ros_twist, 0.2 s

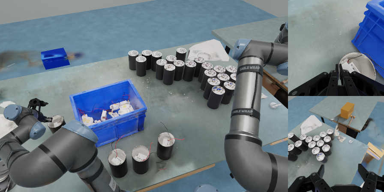R 344 -709 574, 36 -46 -81, -83 -56 -4, 88. L 716 414 155, 45 -23 -86, -45 -89 0, 6. Camera -164 113 1103, 66 -24 -71, -34 -94 0

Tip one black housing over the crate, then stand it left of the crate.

right_twist: {linear: {x: 0.000, y: 0.000, z: 0.000}, angular: {x: 0.00, y: 0.00, z: 0.00}}
right_gripper: {position: 0.088}
left_twist: {linear: {x: 0.003, y: 0.002, z: 0.005}, angular: {x: 0.01, y: -0.02, z: 0.00}}
left_gripper: {position: 0.036}
